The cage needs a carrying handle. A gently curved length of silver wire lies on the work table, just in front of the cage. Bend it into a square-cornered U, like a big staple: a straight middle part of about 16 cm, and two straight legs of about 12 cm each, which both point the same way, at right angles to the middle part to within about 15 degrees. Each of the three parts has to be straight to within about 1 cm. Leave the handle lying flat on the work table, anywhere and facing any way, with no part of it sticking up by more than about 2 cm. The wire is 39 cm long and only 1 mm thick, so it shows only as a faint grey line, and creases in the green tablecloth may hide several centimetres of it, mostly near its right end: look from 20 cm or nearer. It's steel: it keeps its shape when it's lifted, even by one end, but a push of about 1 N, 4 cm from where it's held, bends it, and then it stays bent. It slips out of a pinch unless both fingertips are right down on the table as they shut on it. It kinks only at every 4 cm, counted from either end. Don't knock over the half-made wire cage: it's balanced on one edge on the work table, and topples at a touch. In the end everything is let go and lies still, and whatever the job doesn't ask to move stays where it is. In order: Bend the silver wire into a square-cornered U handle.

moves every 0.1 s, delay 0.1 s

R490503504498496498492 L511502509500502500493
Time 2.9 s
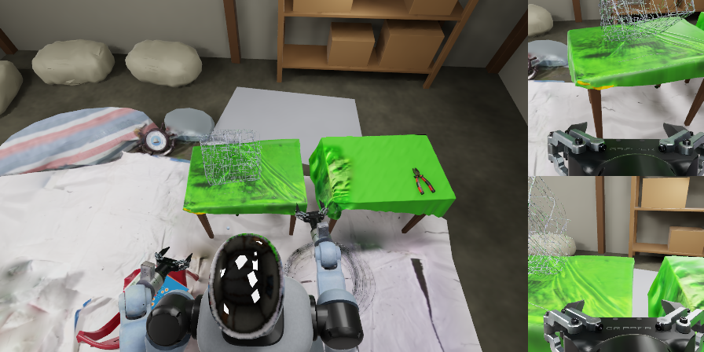C556 R538790413485529594599499516104e552780251 L402789353521560577596500474104e412748208

R481505508496493497492 L522504518499504501493
R478506511496491496482e532499525 L529503524499506500484e467506517
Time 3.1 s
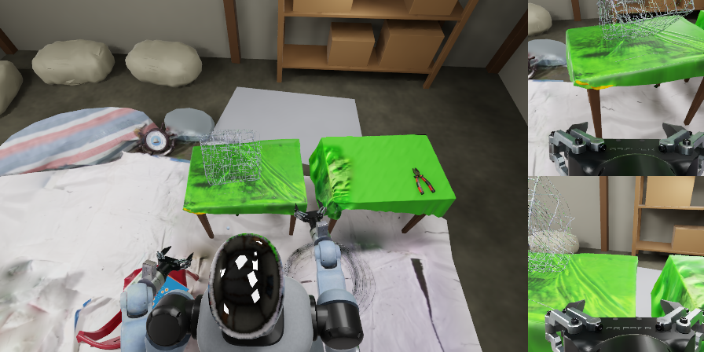C556 R535791413482531593598498519100e554780253 L405790355522560577596500472100e410749210

R478508510495490496486e537497527 L530502526500507500487e462506520
R480509510495491495491 L530506524499508501492
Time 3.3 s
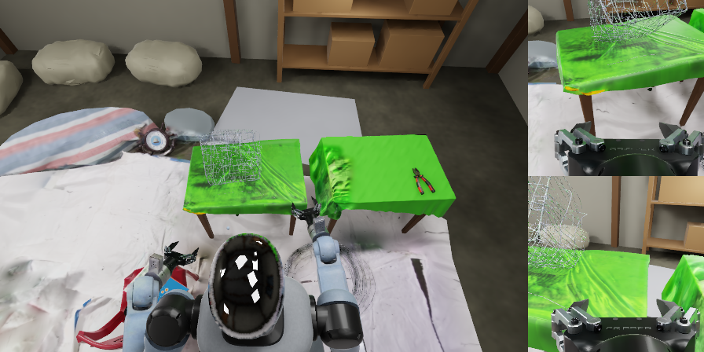C556 R530792416477535591596497526089e560780258 L410790360525561575595500469091e404751214

R486505507497494497500 L520504516500505500500
R487506507497494497486e517497520 L519503517500504500487
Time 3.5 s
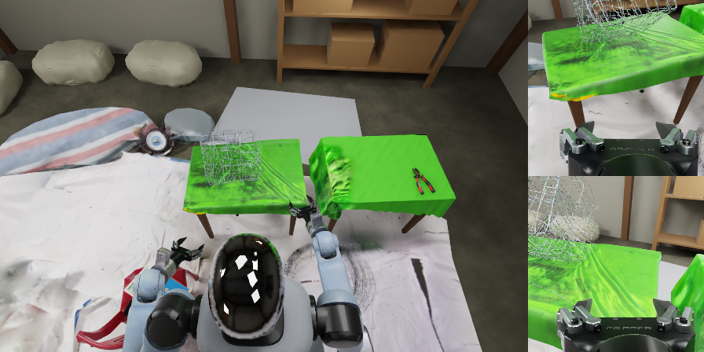C556 R526793417472538588595495532084e565780262 L416791364528561574593500464086e399753219

R484509508495492496486e521495527 L523506521499505501487e466504527
R482509510495491495491 L528504526499507501491e444491535
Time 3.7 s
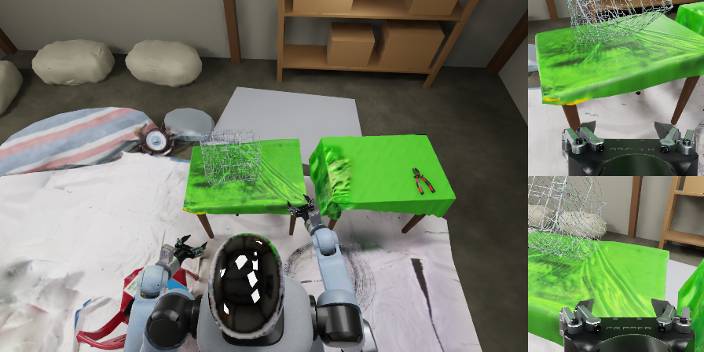C556 R523794419469541586593494537076e568779267 L420792368530562573592500462079e394754223

R488506507497494497500 L519505515499506501500
R490506506497494497487 L518506515499506501486
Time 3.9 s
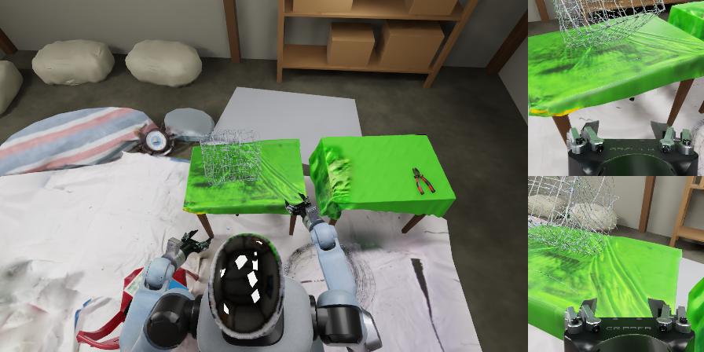C556 R520795420465544582590493542071e571778272 L425792372533562571591501458073e384753230

R487509506495492495487 L522508521498506500486
R485507509495491495491e518490533 L526507525499507501491e457490550
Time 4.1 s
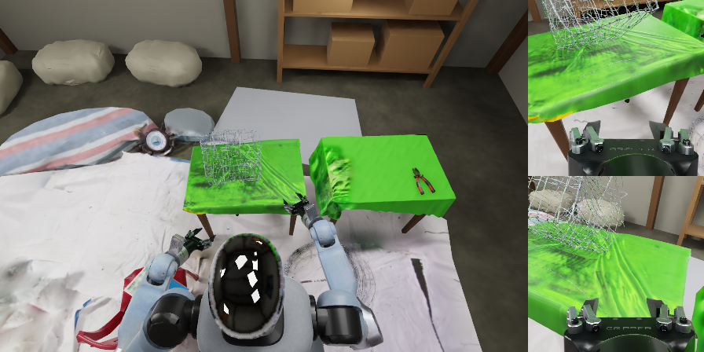C556 R517796421462548579588492547064e573777276 L429793376536563569589500454065e378752236

R490505507497494497500e515491523 L517505516499505501500e470489535
R493507506497494496486 L517506516499506501484
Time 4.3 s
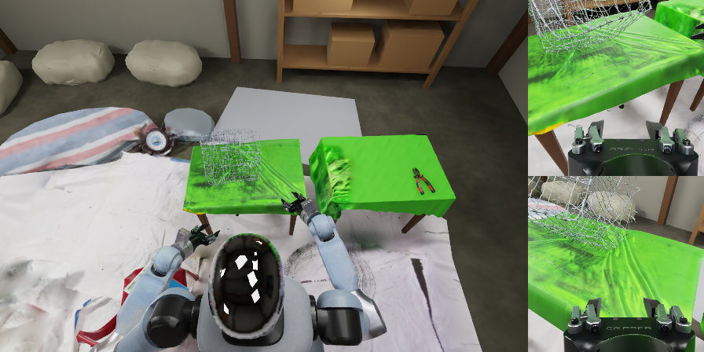C556 R514797423458551575585491553059e576776282 L434794380538563567587500450060e371750246

R488509505495492496486 L521507523499507502484
R488507508495491495491 L524507527499508502489e479496554
